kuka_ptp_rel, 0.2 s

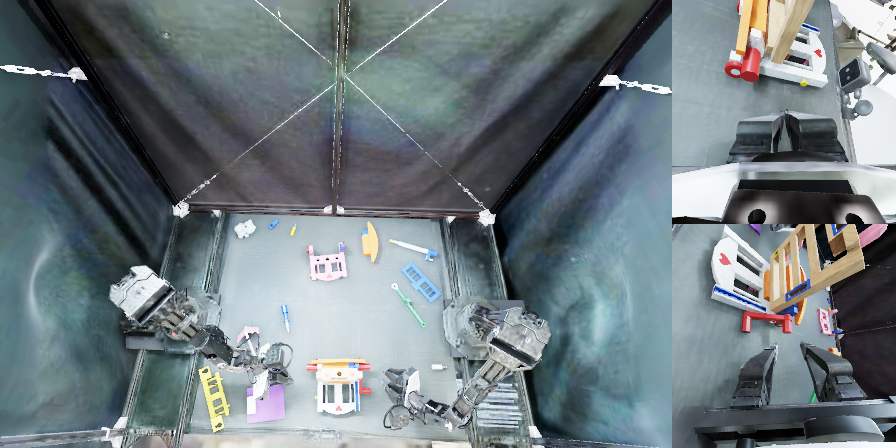R joints 59 15 39 -70 69 86, -156 -156 73, 49 72 -49, 68 3 73, 33. L joints -36 4 57 -39 -29 -4, -175 120 54, -21 -77 -60, -94 -2 35, 0. Camera -262 9 1215, 47 -1 -88, 2 -100 2

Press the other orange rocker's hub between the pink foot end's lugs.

R: PTP_REL {A1 -0.46, A2 -0.41, A3 0.54, A4 -0.16, A5 -0.46, A6 -0.39}
R: GRIP(36.9)
